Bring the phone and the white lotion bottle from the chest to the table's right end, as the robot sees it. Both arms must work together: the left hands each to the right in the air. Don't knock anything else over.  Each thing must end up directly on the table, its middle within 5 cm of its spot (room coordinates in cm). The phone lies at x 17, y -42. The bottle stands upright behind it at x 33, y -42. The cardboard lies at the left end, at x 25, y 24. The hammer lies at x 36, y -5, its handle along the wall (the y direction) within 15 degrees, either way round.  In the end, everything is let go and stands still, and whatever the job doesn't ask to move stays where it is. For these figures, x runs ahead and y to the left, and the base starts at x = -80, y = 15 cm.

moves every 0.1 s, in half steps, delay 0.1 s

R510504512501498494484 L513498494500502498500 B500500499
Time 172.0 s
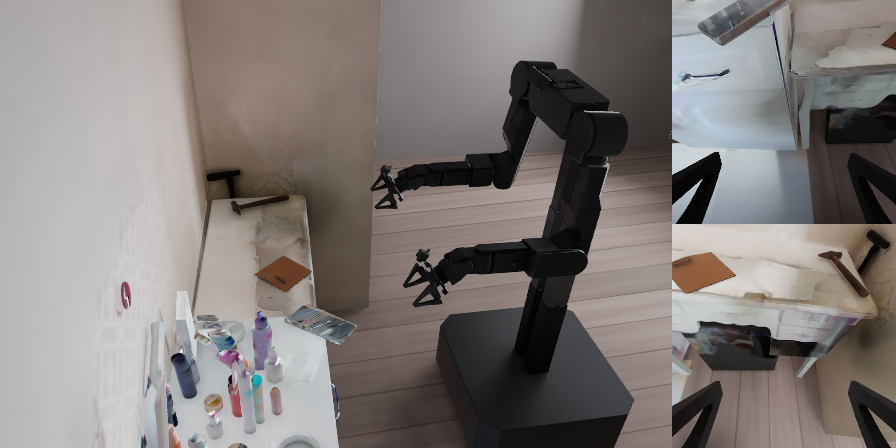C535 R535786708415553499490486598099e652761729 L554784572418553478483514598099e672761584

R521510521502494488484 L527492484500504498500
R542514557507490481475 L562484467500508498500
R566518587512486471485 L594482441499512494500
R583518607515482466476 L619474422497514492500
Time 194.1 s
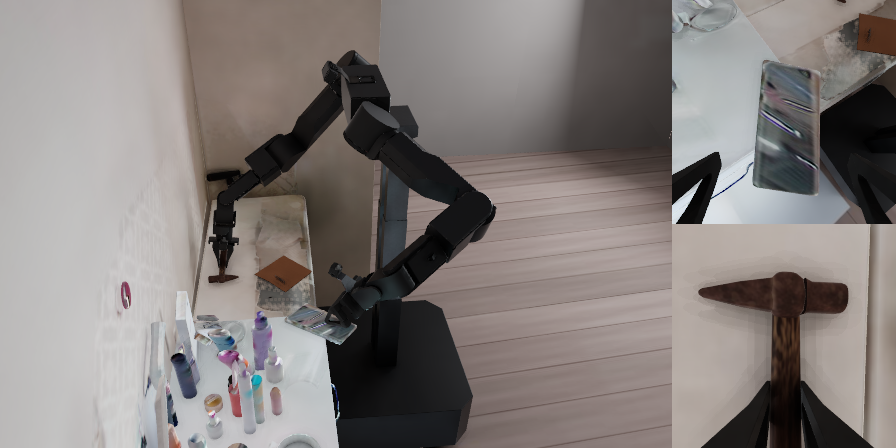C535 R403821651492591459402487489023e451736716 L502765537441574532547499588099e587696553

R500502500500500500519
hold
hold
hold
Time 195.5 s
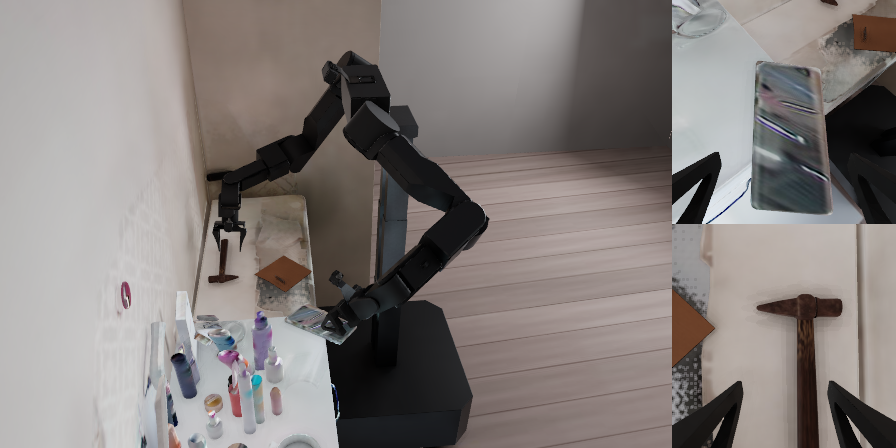C535 R414801655498587451400494492073e464746732 L500775538437567538553502585099e583705553

R580378530464504499514 L495556508508498505500
R579378532466504501521 L495544506
R579380534468504501515 L499538508
R573390533472504501508 L501528506
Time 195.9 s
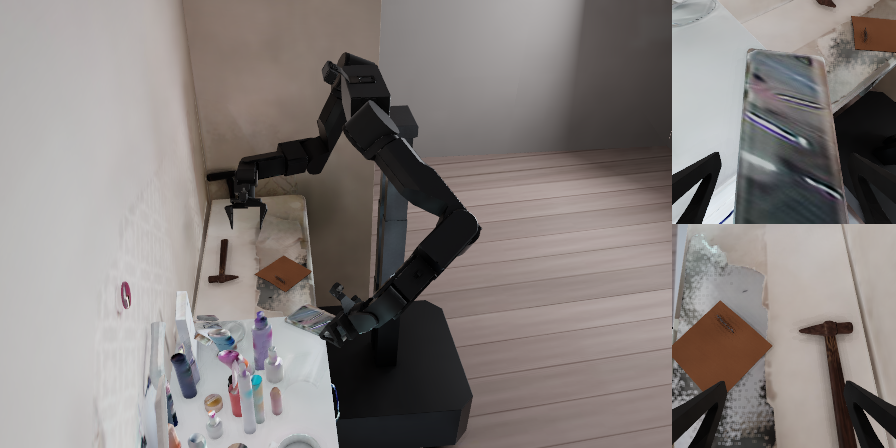C535 R430780659501573432400500498099e480752743 L498782539435565540553501585099e580710553

R567404533478502502500 L503522506
R552428523484500502500 L504516504
R539446516489500505500 L504512504
R525466510494500503500 L504510504
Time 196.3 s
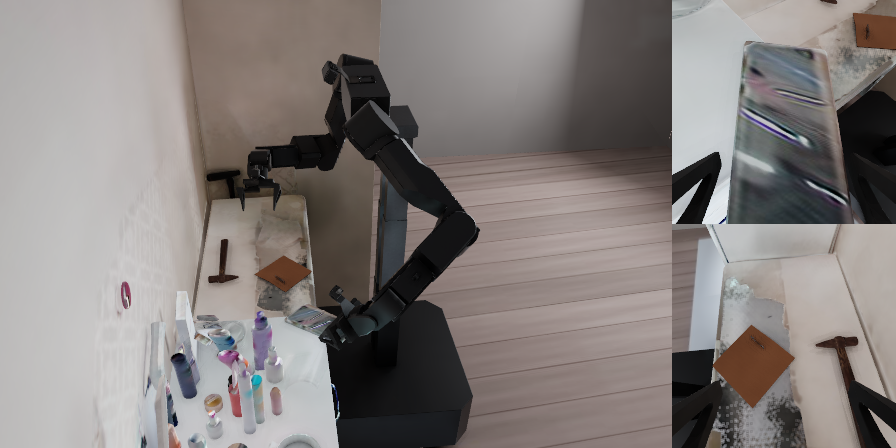C535 R438768663501566425400502501099e488753750 L498784539435565540553500585099e579712554

R517478510495498506500 L504510502
R511486509 L504510502
R511488511 L504508502
R511490509 L502506502
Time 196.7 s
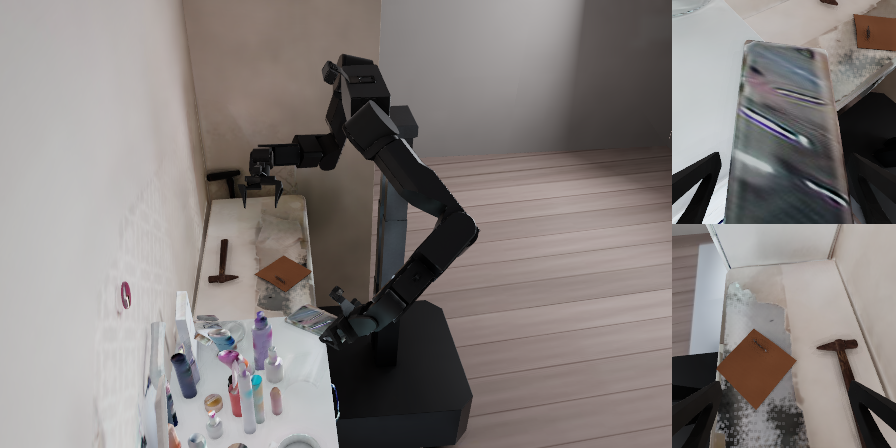C535 R439767663500565424400502501099e490753751 L498784539435564540553500585099e579712554

R511490509 L502504502
R509492507 L502506502
R506492503 L502504502
R504494500 L502504502
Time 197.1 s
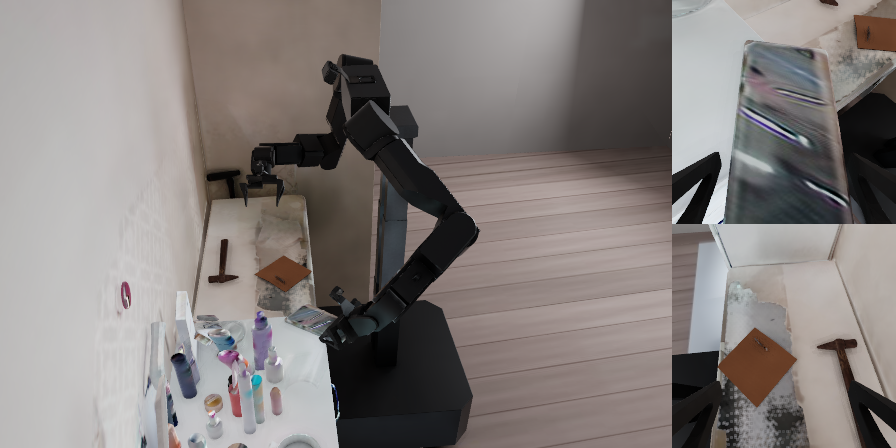C535 R440766664500565424400500500099e491753752 L498784539435564540552500585099e579712554

L502504502
L502504502
L502504502
L502504502
L502504502
L502504502500500498461
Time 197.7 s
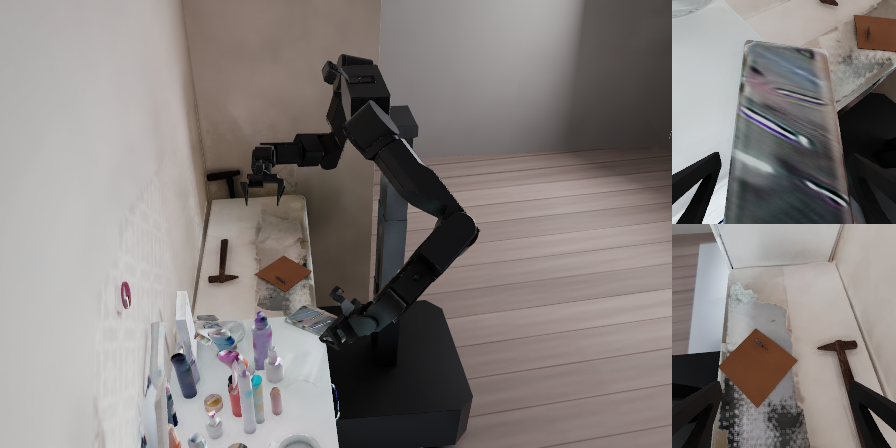C535 R440765664500564423400500500099e491753752 L498784539435564540552500585099e579712554

L502504502500500498461
L506504505502500498475
L506504505502500498479
L506504505502500498479
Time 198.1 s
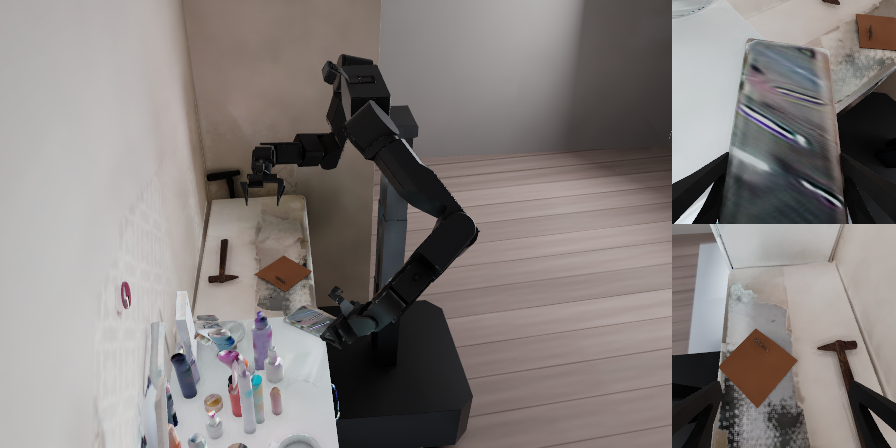C535 R440765664500564423400500500099e491753752 L498784539435564540552501585081e579712554

L506504503502500498479
L506504503
L504504502
L504504502
L504504502
L504504502
L502504500
L504504500
L504504502
L502504502
L502504502
L502504502
L504504502
L504504500
L502496502
L502488502
L499470508
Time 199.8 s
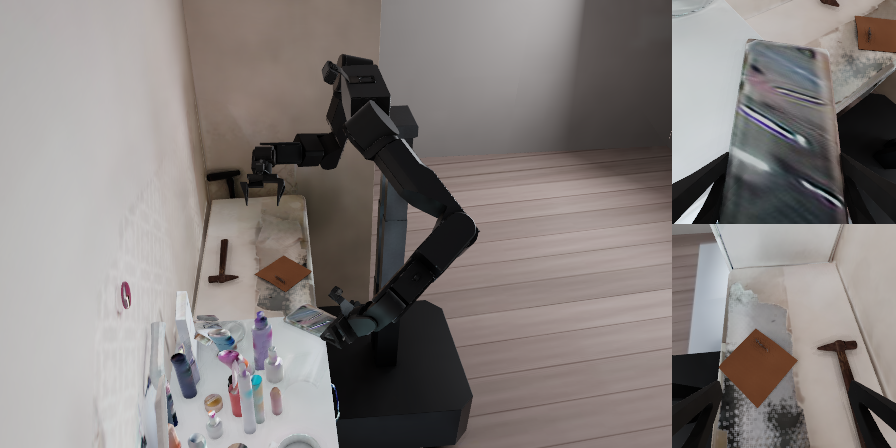C535 R440765664500564423400500500099e491753752 L498784539435564540552499586081e580712554

L495452514498504502490
L476442536496514504490
L449434551495520510490
L424442581495530512490
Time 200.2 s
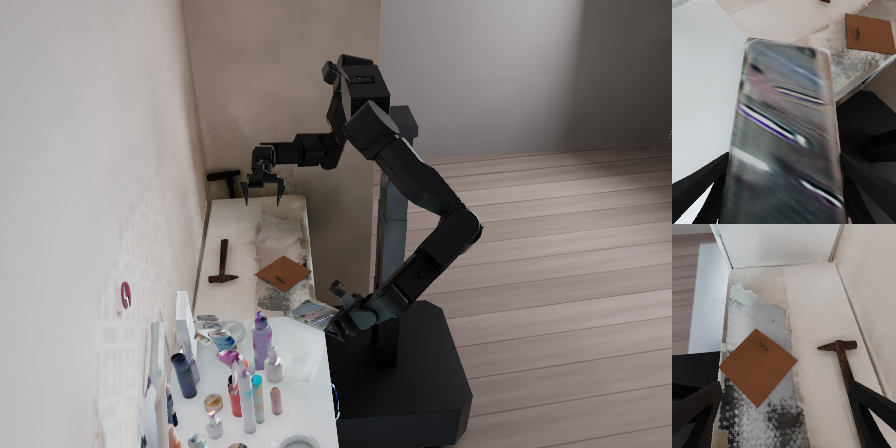C535 R440765664500564423400500500099e491753752 L498780546440567544555495583081e581712555

L416454598495536510490
L405460613497542512490
L399456611497542514490
L399456609497542514490
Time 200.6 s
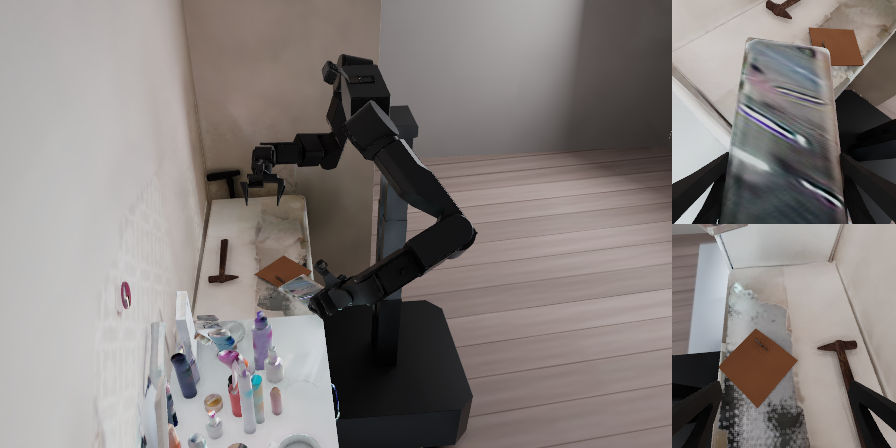C535 R440765664500564423400500500099e491753752 L486778567451566556571494570081e574715552

L405456611497542512490
L409460612497542512490e398516456
L411464610497542512490
L415470610499538510490
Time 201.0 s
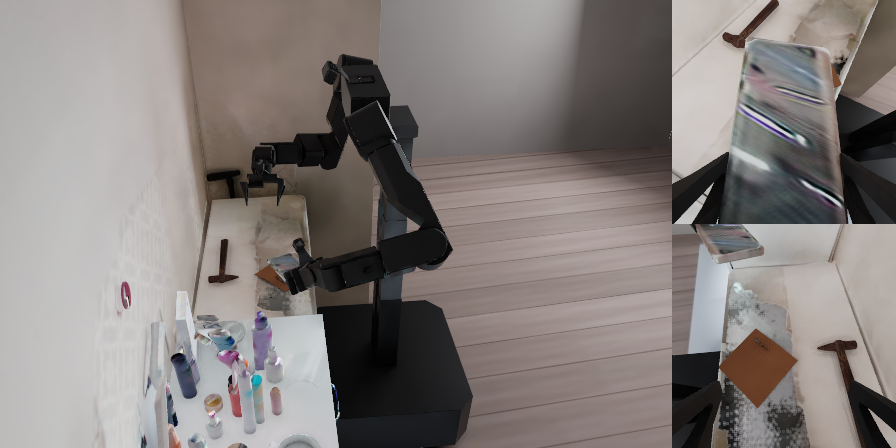C535 R440765664500564423400500500099e491753752 L472777590466566567587495549081e556722547

L415476608499536512490
L417482609501536510490
L419490613503534508490
L417498611503532506490
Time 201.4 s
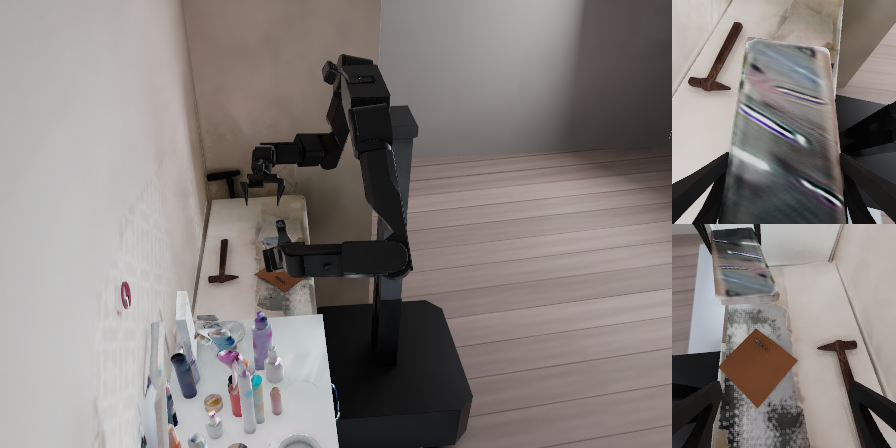C535 R440765664500564423400500500099e491753752 L458777612483566573597498524081e532731548

L420500605503530506490
L423496593503526506490
L430498578502522504490e388510539
L447498547500514504490e418494520
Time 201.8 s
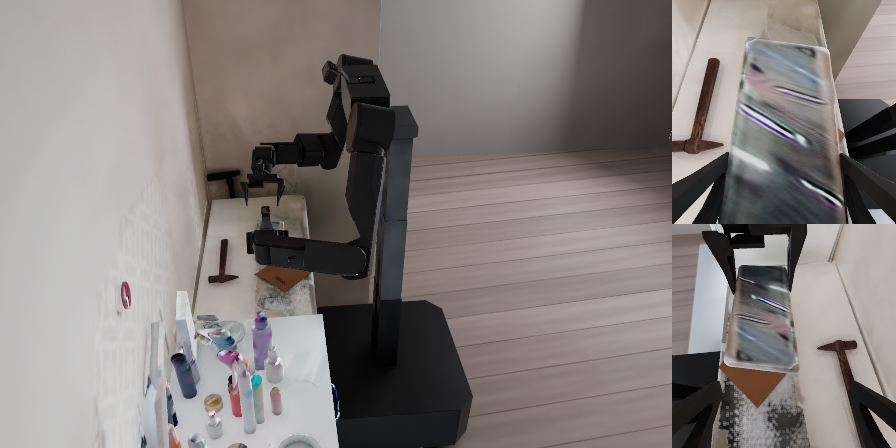C535 R440765664500564423400500500099e491753752 L448779631497565576600498505081e511739557

L460494524500508504490
L478490504
L482488498
L487486493499498506490
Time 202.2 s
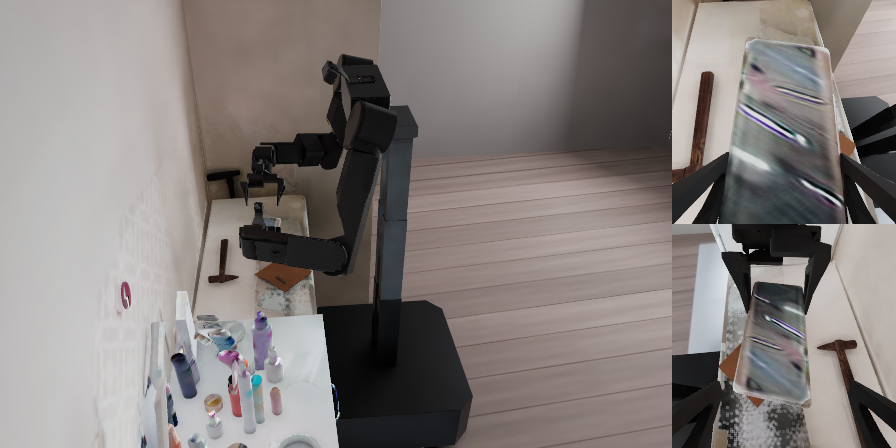C535 R440765664500564423400500500099e491753753 L443781637503565576600497498081e500739560

L485484493499498506490
L485484493501496506490
L485482493501496506490
L487486491
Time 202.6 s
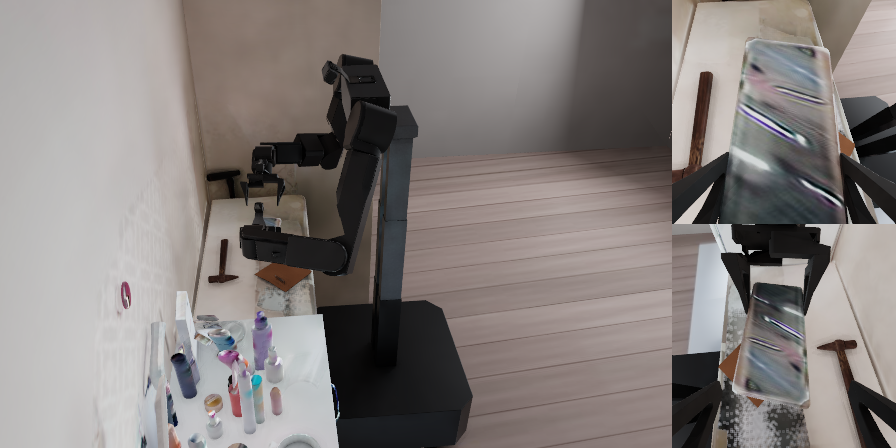C535 R440765664500564423400500500099e491753753 L443781637502565576600498499081e500739560

L493488493
L494488497
L496492500
L498496500
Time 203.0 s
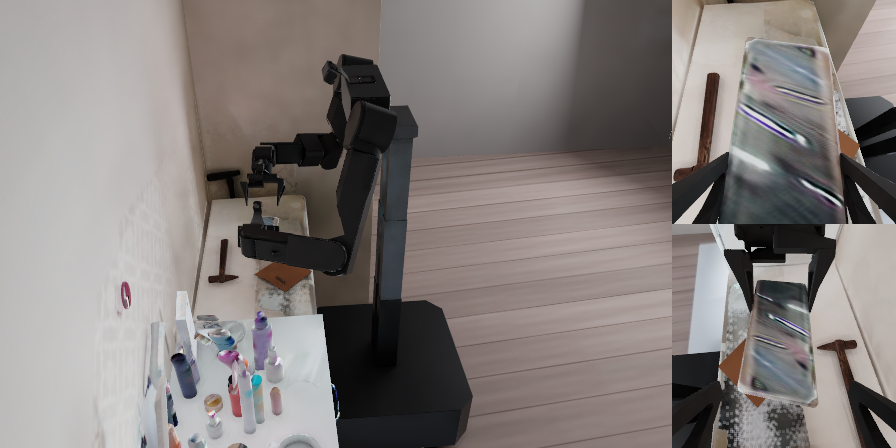C535 R440765664500564423400500500099e491753753 L442779637501565576600499499081e500739560

hold
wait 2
R498506496
R499510490
R502520476
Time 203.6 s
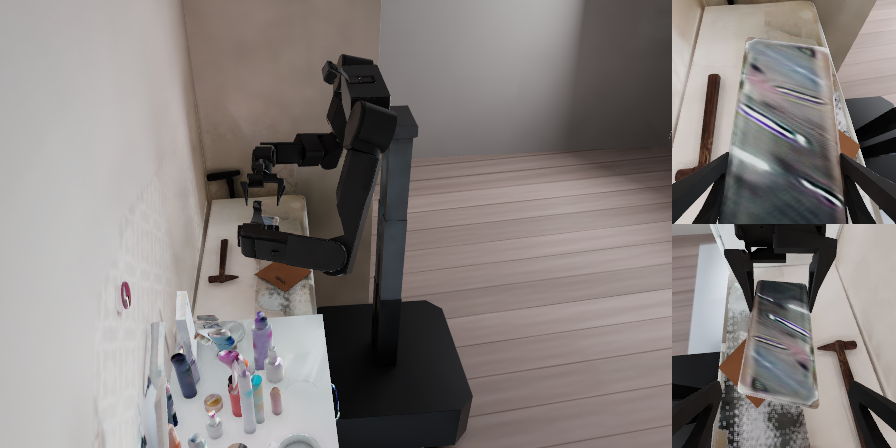C535 R440765664500564423400499500099e491754751 L442779637501565576600500499081e500739560

R503532464500504498500
R507540446498504496500
R507550442499504494500
R502556452501504492500
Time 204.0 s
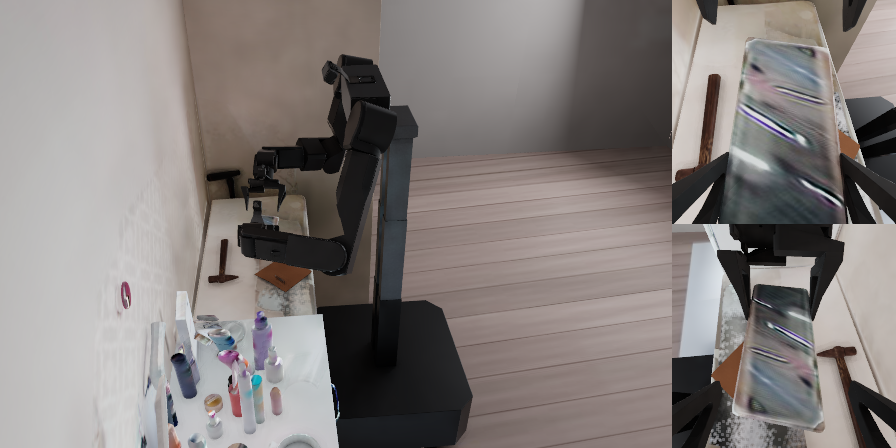C535 R441769657496563423400496502099e493756747 L442779637501565576600500499081e500739560

R504558458501502490500
R505552468503502492500
R504546474503500492500
R506536480503500492500
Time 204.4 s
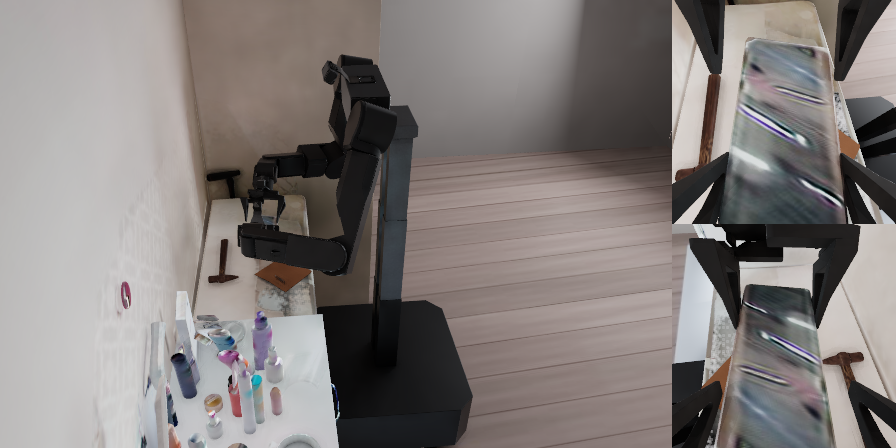C535 R441775652495563422400497503099e494758741 L442779637501565576600500499081e500739560

R503532486503500492500
R503524488503500494500
R503524490503500494500
R503522488503500494500
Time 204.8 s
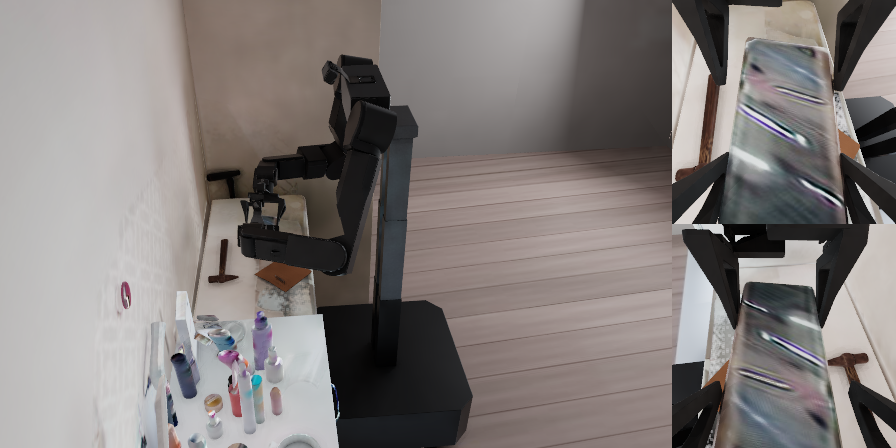C535 R441777651496563423400497503099e495758740 L442779637501565576600500499081e500739560

R503520488503500494500
R503520488503500494500
R503520490
R501514494
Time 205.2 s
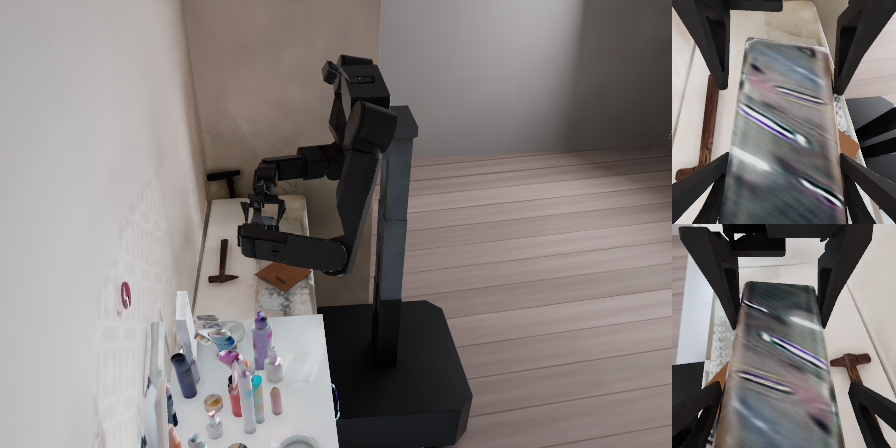C535 R441778650497563423400499503099e495759740 L442779637501565576600500499081e500739560

R500508498
R498504498
hold
hold
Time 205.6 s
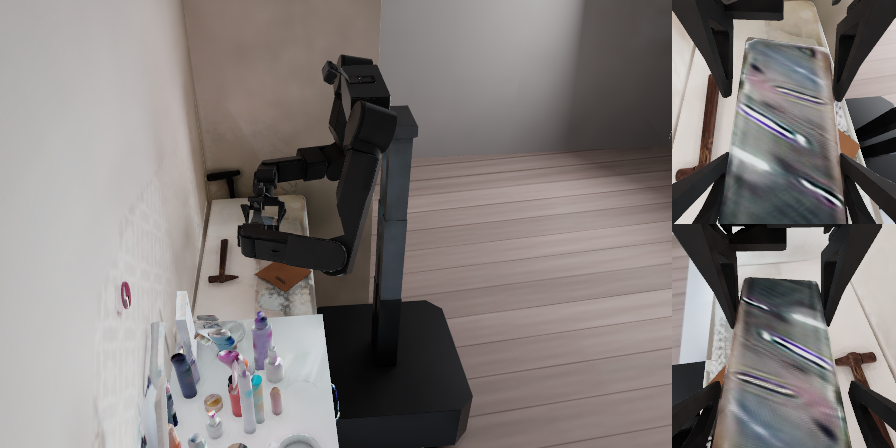C535 R441779650497564423400500503099e495759739 L442779637501565576600500499081e500739560

hold
hold
R500500500500500500461
R500498500500500500461
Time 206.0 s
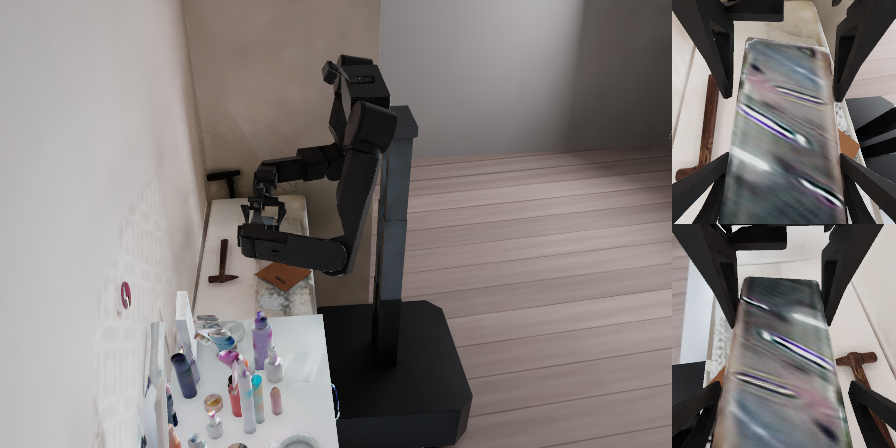C535 R441779650498564423400500503093e495759739 L441779637501565576600500500081e500739560

R498498500500500500474
R498498500500500500475
R498498500500500500475
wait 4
L502500500500502500520
L502500500500502500520
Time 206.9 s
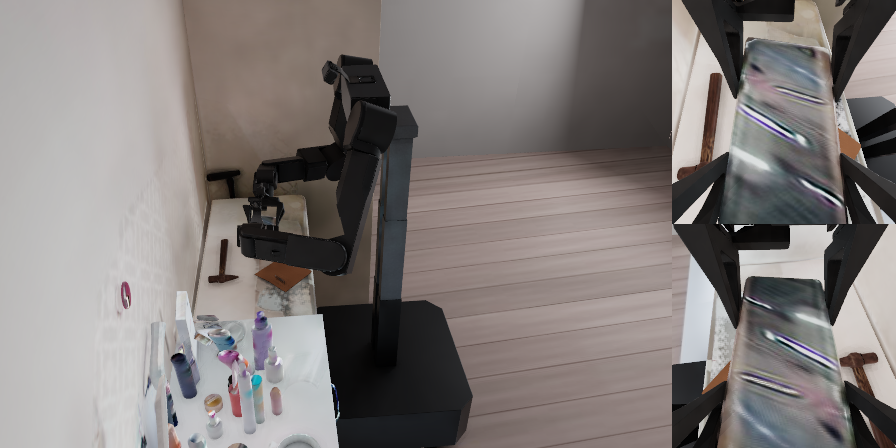C535 R441779650498564423400500503086e494759739 L441779637501565576600500499083e500739560

L502502500500500500517
R498494498 L498506500
R498494500 L502506498
R500494500 L502506500
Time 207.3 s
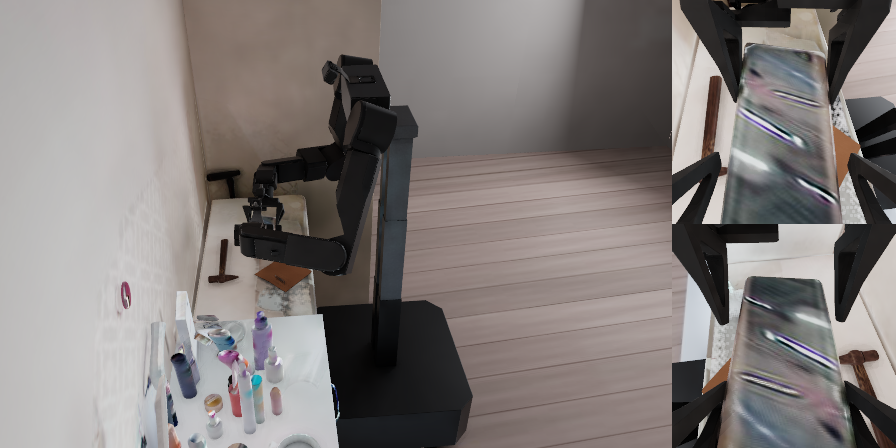C535 R441780650498565424400500503086e494759739 L441778637501564577600500499099e500739560

L502504500
L501496492
L501488484
R499500506498504502490 L502468462
R499502512498506500490 L499456444498496500500e503446444
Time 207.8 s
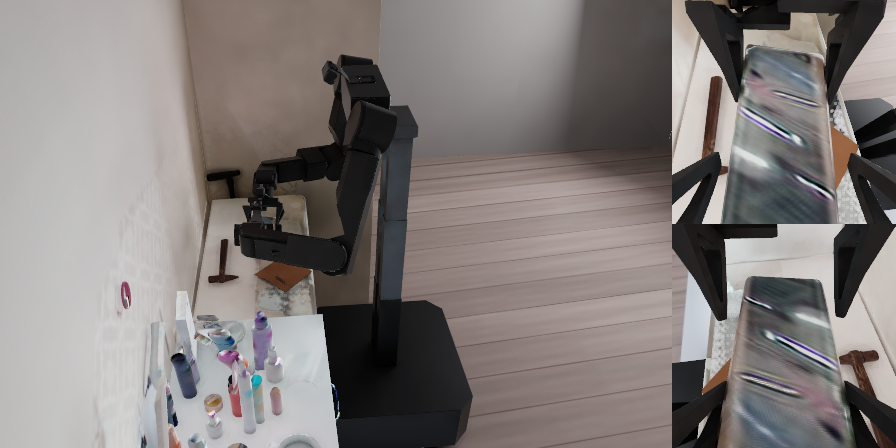C535 R441780649498564423400500503086e496759740 L442776635501563578600499500099e501736557

R498514546502520500490 L497450425498484504495e530440433
R499522572502530500490 L505450420498474504495
R505532613502544500490 L521464422502458504493
R500530629502552502490 L533480423504448504500
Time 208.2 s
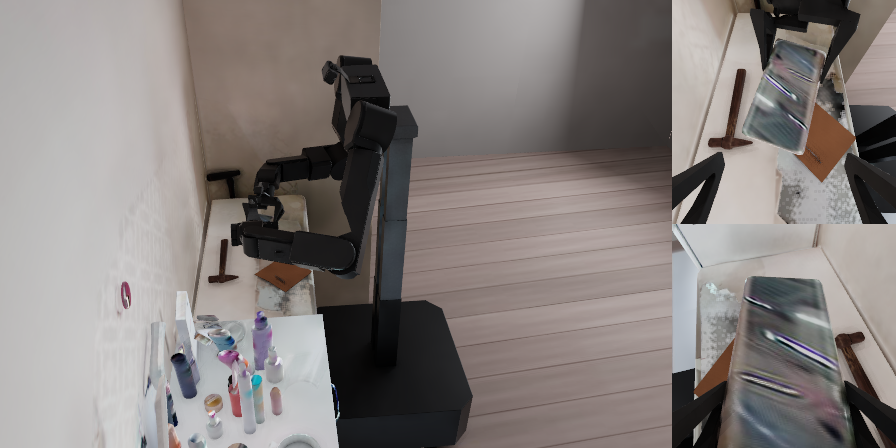C535 R438784661483564425403502524086e505759744 L440766619483563576598502521093e512727546

R499528639502556502490 L541484424504444504494
R499526637502556502490 L537480425504442504500
R497526638504556502490 L535476427503440506493
R497526636504556502490 L537480429503440506500
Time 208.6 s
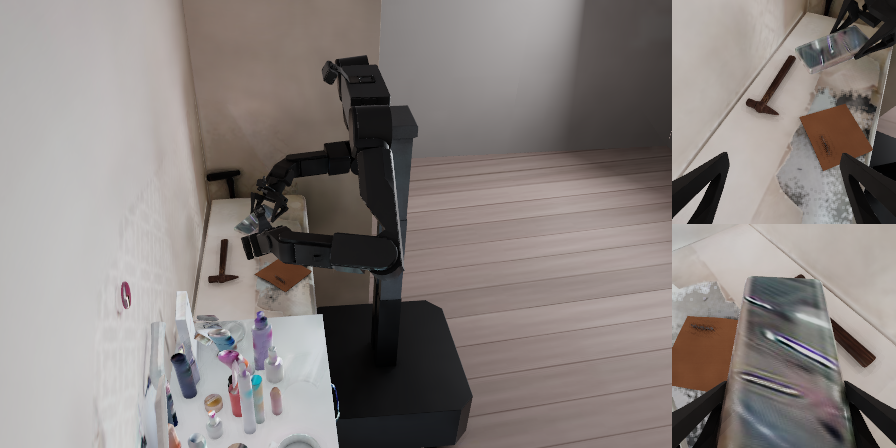C535 R436792687454564438421502561086e526758750 L444763602448559562578503563085e537722542

R499528635504554502490 L537480431505442507494
R502530633504550502490 L531478429505440507500
R506536625502544500490 L529478430505440507494
R513550622502540498490 L532480439507438507500
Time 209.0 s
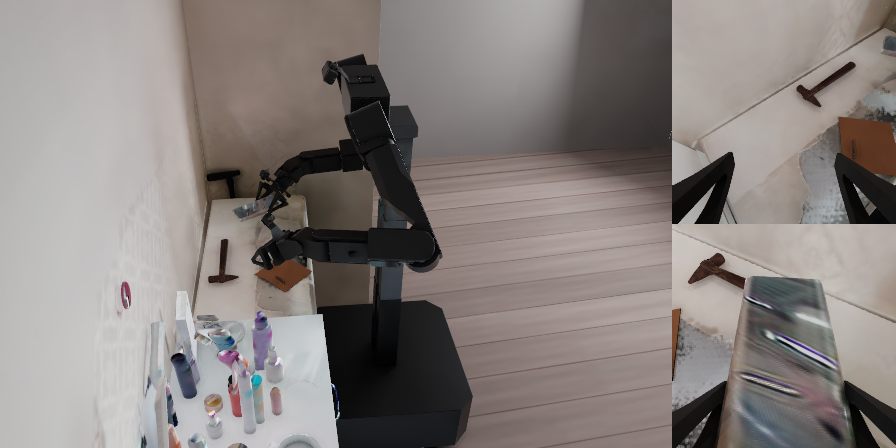C535 R433795713433562459447499585086e538755752 L449758586424555534543504590077e558720546

R521568622501538494490 L530482435507438507500
R531580623501536490490 L528480434507438507500
R531580623501534490490 L525484430505436507500
R529576623503534490490 L520486432503436508500
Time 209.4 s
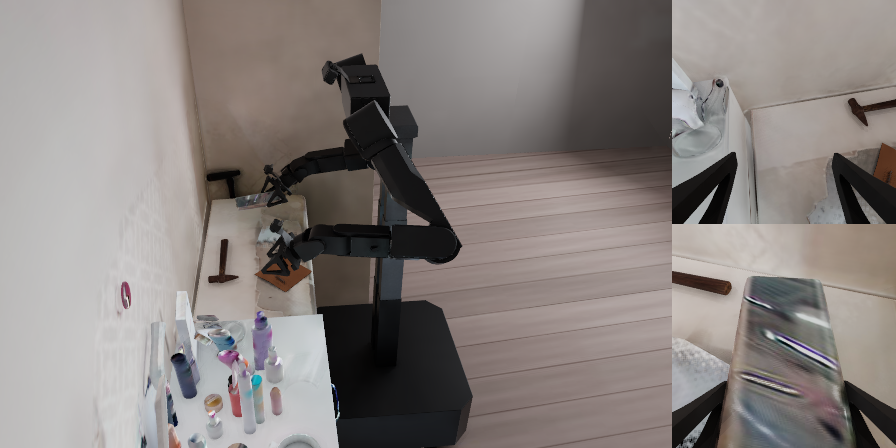C535 R433803733425561474467499594086e543754752 L453755571414552502504502600074e570727558

R526572609501530492490 L514492433501436508500
R523570595501524492490 L504492434501438510500
R520564566501516492490 L496488433499438512500
R510552545502510496490 L500496432499438510500
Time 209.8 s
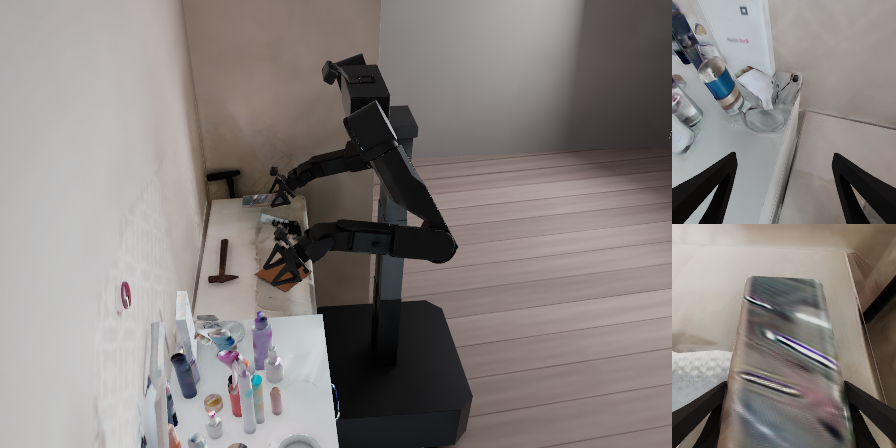C535 R437817751423563488485501599086e543753752 L457752553423546456453505588074e568741574

R502536526 L498504436501438510500
R504530516 L500516432501436506500
R507522515 L498520434503438506500
R507516513 L498520432502438504500
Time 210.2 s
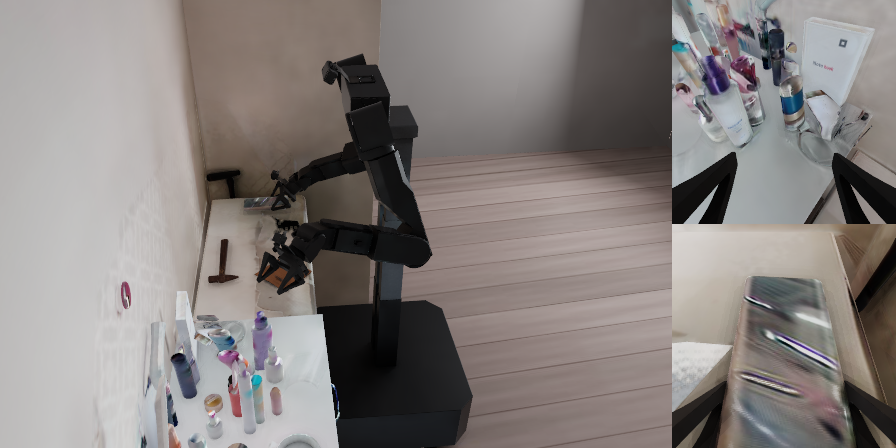C535 R436821753423563490488501599086e541754752 L458749538447539424419502558074e553754585

R505510513 L498522436502442502500
R503508510 L497524442504448504500
R503506510 L500524460504464500500
R505508511 L498526476506476499500
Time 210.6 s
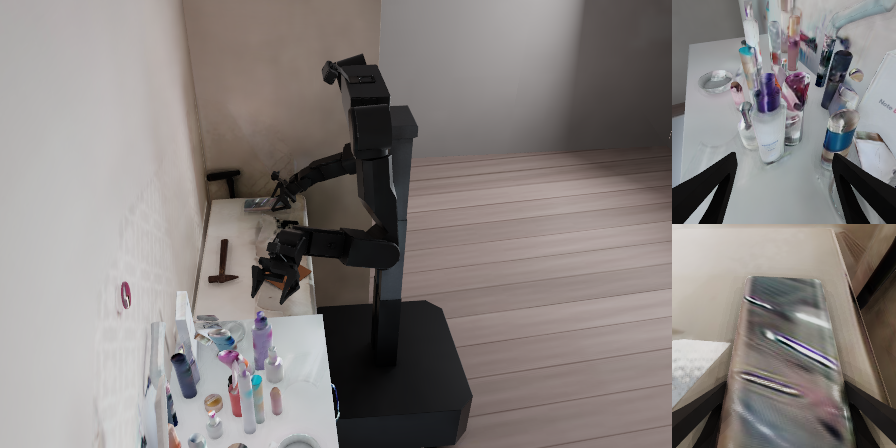C535 R436821753423563490488501599086e541754752 L458749526475536410404499527074e536760590

R505506511 L501520490504488498500
R505506511 L498518500504496498500
R505506509 L500516504
R503506506 L499516506
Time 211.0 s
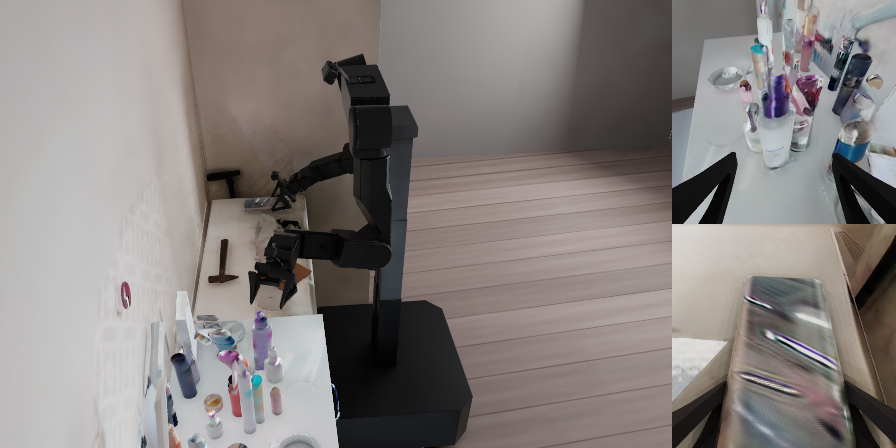C535 R436822754423563490487500599086e541754753 L458750524479536409402499522074e532760590

R504506504 L499518506
R504506502 L499518506
R504504502 L500512504
R504504502 L500504500
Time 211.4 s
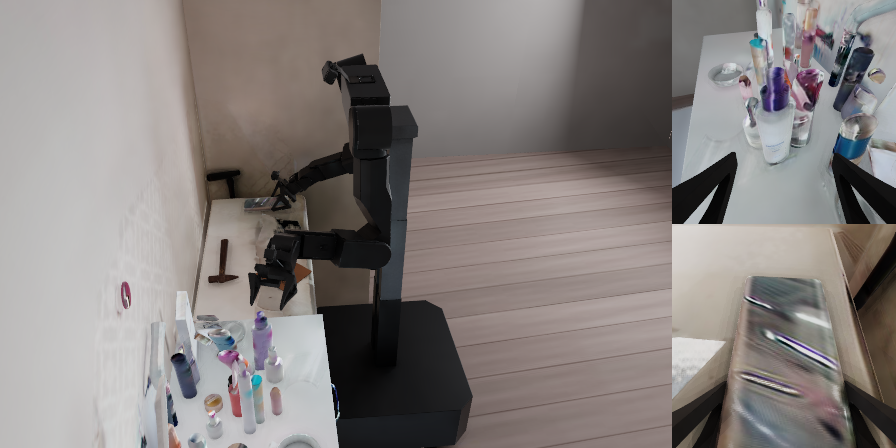C535 R436822754423563490487500599086e541754753 L458752524480538410402500522074e532760591

R504504502
R504504502
R504504502
R504504502
R504504500
R504504500
R504504500
R504504500
R504504502500500498515
R502504502500500498515
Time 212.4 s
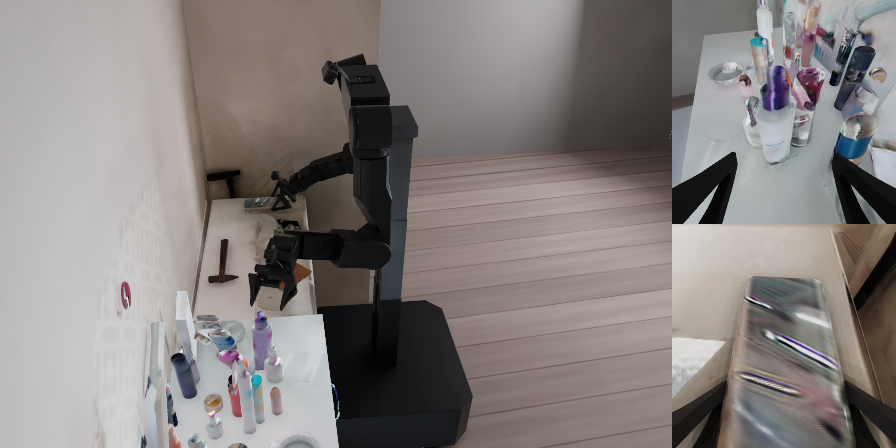C535 R436822754423563490487500599087e541754753 L458752524480538410402500522074e532761591

R504504500500500498513
R505504492
R505504490
R503504492
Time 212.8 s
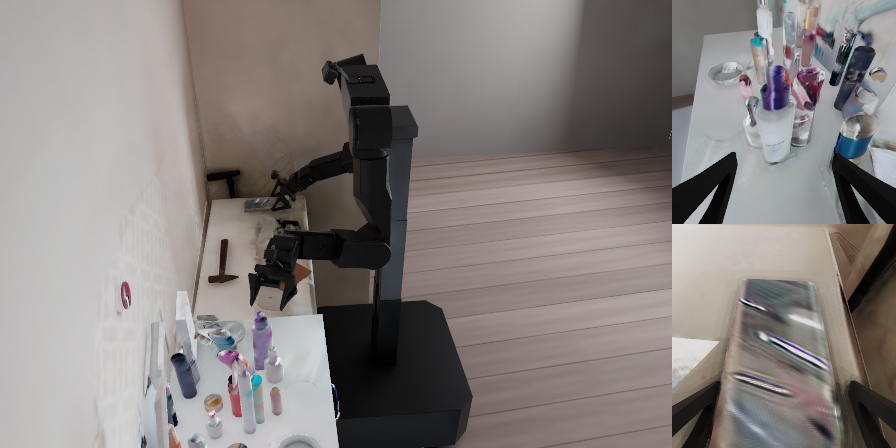C535 R436821756423563491487499599099e541753754 L458752524480537409402500522074e532761591

R503502492
R503502492 L501502494
R503502492 L499506488
R501494492 L499512470500504500500
R501486492 L496518453
R499466488 L504516436498504498500
R497446486 L503514426
